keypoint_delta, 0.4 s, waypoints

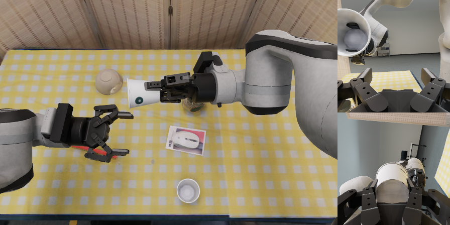R -46 499 276, -98 -13 -13, -15 98 10, 46. L -105 563 188, 100 -6 -6, -6 4 -100, 85. Camera 851, 0 92 40, 100 0 0

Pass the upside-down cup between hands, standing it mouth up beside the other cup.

R489499478562411534513384520 L481470559488412513473420523
